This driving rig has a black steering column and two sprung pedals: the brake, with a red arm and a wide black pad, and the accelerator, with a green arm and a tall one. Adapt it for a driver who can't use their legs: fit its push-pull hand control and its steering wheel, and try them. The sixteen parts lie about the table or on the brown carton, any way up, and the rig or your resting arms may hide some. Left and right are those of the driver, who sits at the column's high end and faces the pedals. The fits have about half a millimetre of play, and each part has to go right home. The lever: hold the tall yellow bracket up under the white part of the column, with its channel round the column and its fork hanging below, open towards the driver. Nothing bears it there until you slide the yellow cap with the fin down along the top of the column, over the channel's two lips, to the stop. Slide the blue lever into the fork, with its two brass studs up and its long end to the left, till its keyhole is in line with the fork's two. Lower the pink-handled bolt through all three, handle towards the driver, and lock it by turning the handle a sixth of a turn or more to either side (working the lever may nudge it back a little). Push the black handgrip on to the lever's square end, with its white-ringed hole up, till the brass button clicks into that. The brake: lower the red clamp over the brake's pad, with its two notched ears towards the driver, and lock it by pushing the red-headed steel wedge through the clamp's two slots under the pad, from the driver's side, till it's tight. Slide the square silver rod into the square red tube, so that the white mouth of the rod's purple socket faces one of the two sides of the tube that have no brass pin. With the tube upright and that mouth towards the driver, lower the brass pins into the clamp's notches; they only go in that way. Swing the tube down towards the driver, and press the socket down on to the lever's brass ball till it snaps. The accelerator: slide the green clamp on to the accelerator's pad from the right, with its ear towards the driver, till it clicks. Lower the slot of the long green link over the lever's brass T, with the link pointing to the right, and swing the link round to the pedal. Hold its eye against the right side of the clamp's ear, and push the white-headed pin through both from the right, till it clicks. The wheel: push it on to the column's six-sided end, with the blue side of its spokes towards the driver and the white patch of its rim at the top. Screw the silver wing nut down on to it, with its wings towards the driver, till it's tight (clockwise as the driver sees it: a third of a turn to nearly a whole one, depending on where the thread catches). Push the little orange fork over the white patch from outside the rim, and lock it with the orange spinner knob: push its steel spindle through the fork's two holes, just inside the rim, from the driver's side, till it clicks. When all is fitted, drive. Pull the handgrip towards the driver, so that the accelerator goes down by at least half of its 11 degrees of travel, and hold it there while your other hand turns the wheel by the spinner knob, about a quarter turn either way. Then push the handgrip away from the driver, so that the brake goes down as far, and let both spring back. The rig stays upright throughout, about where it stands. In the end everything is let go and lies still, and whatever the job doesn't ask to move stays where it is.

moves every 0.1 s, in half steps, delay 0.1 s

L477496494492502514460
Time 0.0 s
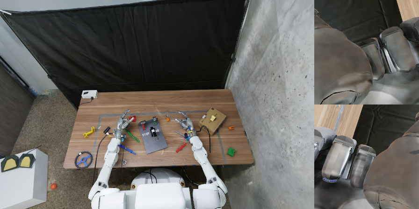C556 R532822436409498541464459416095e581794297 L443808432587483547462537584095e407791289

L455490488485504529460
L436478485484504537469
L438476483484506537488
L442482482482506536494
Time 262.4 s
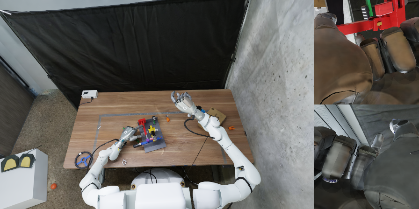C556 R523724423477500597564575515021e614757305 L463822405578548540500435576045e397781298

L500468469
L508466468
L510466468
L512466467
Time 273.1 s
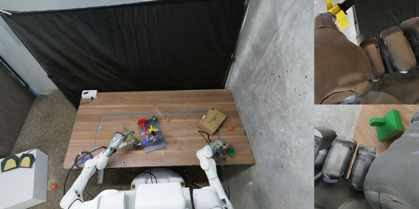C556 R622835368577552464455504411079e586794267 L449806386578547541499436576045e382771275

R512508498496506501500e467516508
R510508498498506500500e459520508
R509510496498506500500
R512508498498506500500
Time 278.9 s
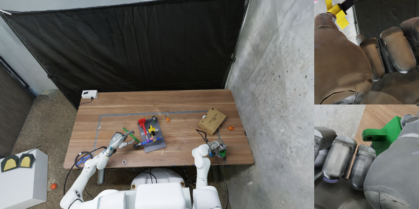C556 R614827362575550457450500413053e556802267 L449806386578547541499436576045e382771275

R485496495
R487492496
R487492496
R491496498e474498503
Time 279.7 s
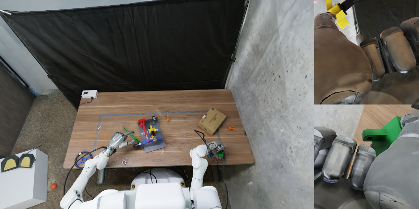C556 R610826361575550457450500413053e547802267 L449806386578547541499436576045e382771275

hold
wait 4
R498500502e501500504
R494502509500498502490e501500504
R487506519503494506490e501500506
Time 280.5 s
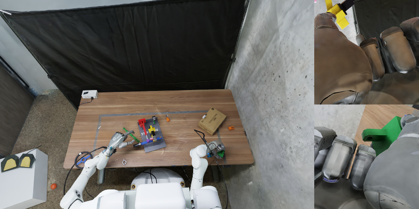C556 R610826361575550457450500413053e546802267 L449806386578547541499436576045e382771275

R477510529503492508490e501500508
R472512536506490509490e502502510
R464512547508488513490e504502511
R455512555511488514490e504502513
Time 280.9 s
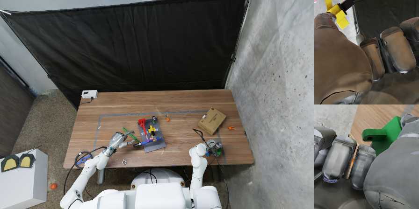C556 R606828367574556463455500411053e547802269 L449806386578547541499436576045e382771275

R448512560513486516490e505502515
R437512568514482520490e505502515
R430510572514480522490e505502517
R422506575516480521490e506502521
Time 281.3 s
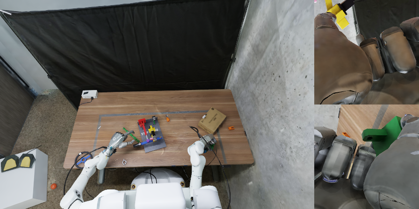C556 R594830379569568476464504407053e547803272 L449806386578547541499436576045e382771275

R414504577516480523490e506502521
R405500579517478527490e506500523
R399494582520478529490e507500525
R392488579520478531490e507500527
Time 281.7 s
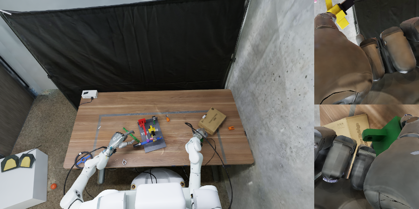C556 R577831395557582495477510403053e548803276 L449806386578547541499436576045e382771275

R386482576518478533490e507500529
R381476573519478535490e508498531
R377468569519478535490e508498531
R373462564519478537490e510498531
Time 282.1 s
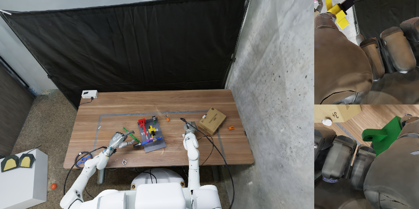C556 R553827409535593514489519403053e550803282 L449806386578547541499436576045e382771275

R372454558517478540490e510496533
R375450551516478542490e508496533
R378444545516480542490e508496535
R383440540514482542490e510494535
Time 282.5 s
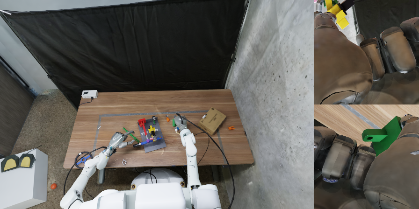C556 R527817420503596529496529404053e551802288 L449806386578547541499436576045e382771275

R386436533512482545490e511494537
R394432530510482545490e509492539
R403432524506484546490e509490539
R411432523502486544490e510490541
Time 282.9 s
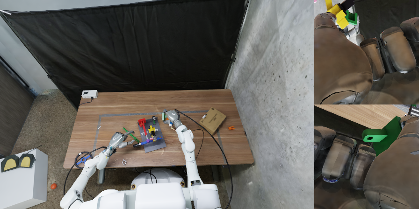C556 R505804427468588535497536407053e553801295 L449806386578547541499436576045e382771275

R418432521500488545490e512488541
R427434522498490545490e511488539
R438440519496492543490e511486539
R447446520492494544490e511486539
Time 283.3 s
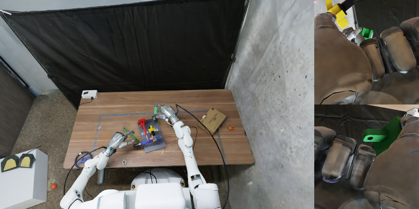C556 R489789431438572531492534406053e555798302 L449806386578547541499436576045e382771275

R455450522488494543490e511484539
R462460525485496541490e512482541
R471466530483498538490e512482541
R476478533478500537490e511480539
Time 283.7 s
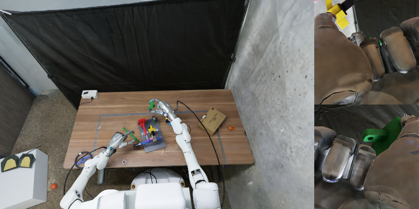C556 R480779435417550523486522403053e557795309 L449806386578547541499436576045e382771275

R482484536476502535490e511480539
R486494537476502533490e513478536
R490504536473504529490e513478536
R497514539468506526490e513476536
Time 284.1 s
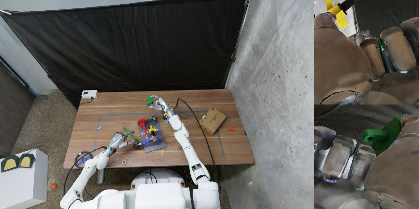C556 R477776442406530518481500402053e559791317 L449806386578547541499436576045e382771275

R499522539466506525490e513476536
R501528538466506523490e512474534
R503538536465506521490e512474534
R506544533464508517490e512474532
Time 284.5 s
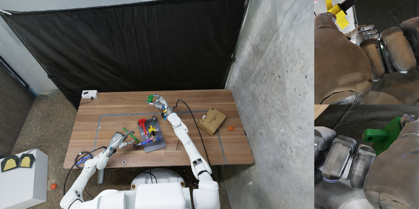C556 R477780449403515517480472406053e561787323 L449806386578547541499436576045e382771275

R509550529462508515490e514474530
R511552524462508513490e514472530
R514554520461508511490e513472528
R515556516463508509490e513472528
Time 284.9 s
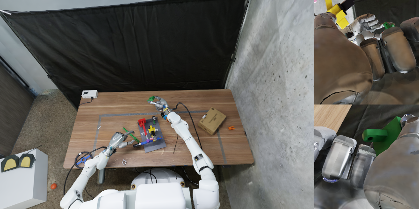C556 R478790454402508519480445419053e563782329 L449806386578547541499436576045e382771275

R516556511463508509490e511472526
R518556507463508507490e511470526
R518554501462506505490e513470524
R520550496464506505490e513470524
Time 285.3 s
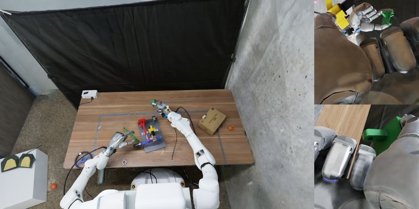C556 R481801456403506522481424438053e566776334 L449806386578547541499436576045e382771275

R523546494464506505490e512472522
R523542490466506502490e512472520
R524536485468506502490e512472520
R521530484468504504490e511472518
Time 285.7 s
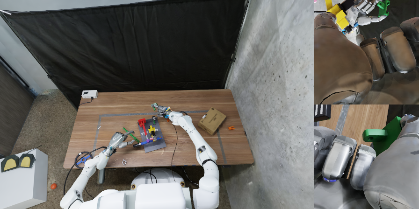C556 R484809453403508525482410460053e568771338 L449806386578547541499436576045e382771275

R523528482470504503490e509472517
R523520482472504503490e511472516
R523516480472502503490e511472514
R523510480474502503490e509474515
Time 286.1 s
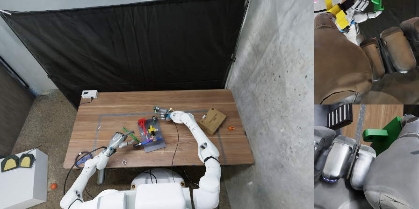C556 R487814449404510525485403481053e570766341 L449806386578547541499436576045e382771275

R521504482476502502490e508476513
R521500482478502504490e508476513
R519496482478502504490e510476510
R521496484480502504490e510478510
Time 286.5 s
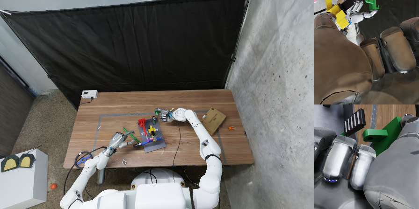C556 R490815444403511524488401498053e571762343 L449806386578547541499436576045e382771275

R518492485482500503490e508480509
R518490487484500503490e507482507
R516486489487502504490e509484506
R514486489489502504490e511486504
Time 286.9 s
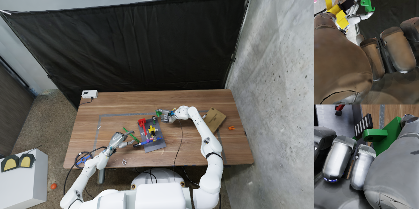C556 R492813440403510523492401510053e572758345 L449806386578547541499436576045e382771275

R514488489489500504490e509486504
R512488490491500504490e507486505
R513488494492502501490e507488503
R511490494494500501490e505490503
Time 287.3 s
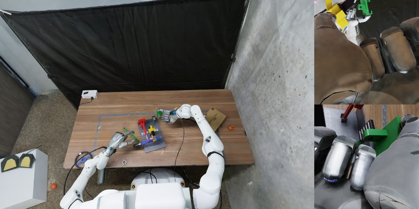C556 R494810438403509522495402518053e574755346 L449806386578547541499436576045e382771275

R507490495494500503490e503490504
R508490499e503492504
R508496499496500501490e502494502
R506498499e500496502
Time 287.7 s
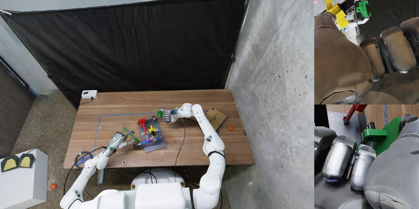C556 R495808437403509522496402521053e575754346 L449806386578547541499436576045e382771275

Re500498500
hold
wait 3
R500522500
R500542500
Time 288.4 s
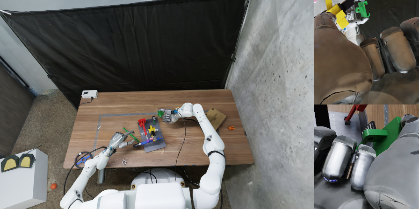C556 R496808437403508522496402521053e574753347 L449806386578547541499436576045e382771275

R500550498
R499544496
R499534496
R501528496
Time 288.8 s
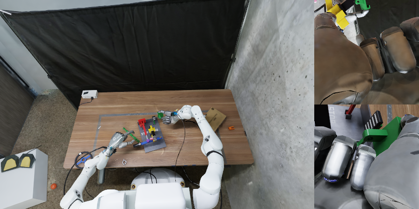C556 R495816437403508522496402521053e572755347 L449806386578547541499436576045e382771275

R502524498
R502522500
R502520500
R500518500
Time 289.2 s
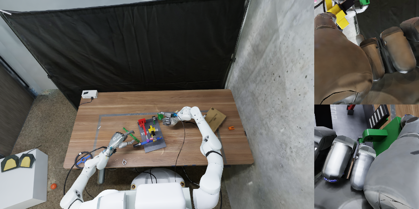C556 R496820437403508522496402522053e571755347 L449806386578547541499436576045e382771275

R500518500
R500512500
R502506502
hold
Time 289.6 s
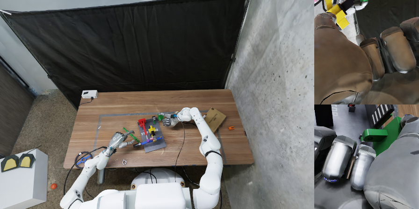C556 R496822437403508522496402522053e570756347 L449806386578547541499436576045e382771275

hold
hold
hold
R491500498
R487500496502500502490
